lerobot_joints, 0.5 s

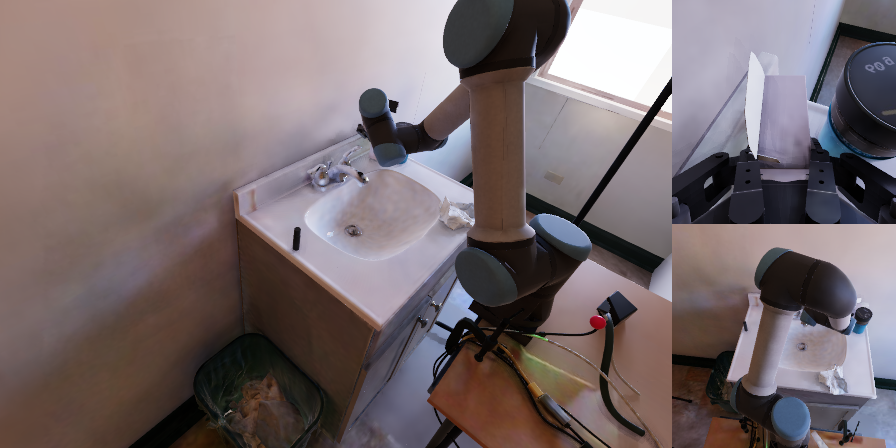R joints -202 -59 116 -181 -121 36, 590 -234 64, 25 -66 -71, -93 -37 1, 31. Camera 28 716 626, 44 -61 -65, -74 -66 12
{"j1.pos": -202.3, "j2.pos": -58.9, "j3.pos": 116.0, "j4.pos": -181.2, "j5.pos": -120.8, "j6.pos": 36.4, "grip.pos": 36}

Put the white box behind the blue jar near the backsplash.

{"j1.pos": -202.2, "j2.pos": -58.5, "j3.pos": 116.0, "j4.pos": -181.1, "j5.pos": -120.9, "j6.pos": 37.1, "grip.pos": 49}
